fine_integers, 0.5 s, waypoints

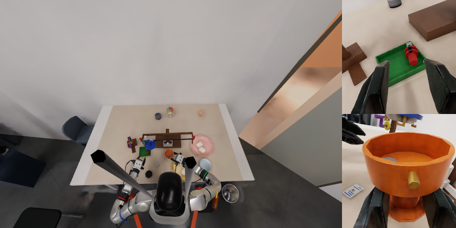R 304 18 114, 43 90 -8, 88 -40 26, 32. L 284 229 87, 95 -19 -26, -25 -94 -22, 38. Camera -71 -6 1077, 63 2 -78, 3 -100 0
30364,1808,11358,-15128,-12633,-16492,3202,28363,22853,8724,-24221,5262,-18952,3771

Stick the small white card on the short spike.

30351,1818,11354,-15150,-12618,-16487,0,26051,18611,6791,-27601,9972,-14433,4064
